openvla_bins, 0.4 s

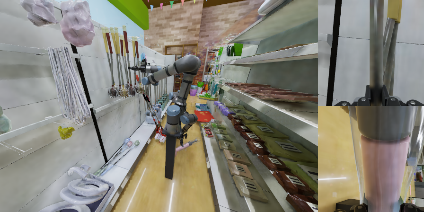R 310 539 1226, 1 70 -72, -10 -71 -70, 38. L -299 -387 943, -100 -6 -3, 0 -47 88, 18. Camera 1093, 0 -93 -37

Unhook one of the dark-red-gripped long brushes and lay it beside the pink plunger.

217 134 127 123 52 130 0 145 130 123 128 128 128 0
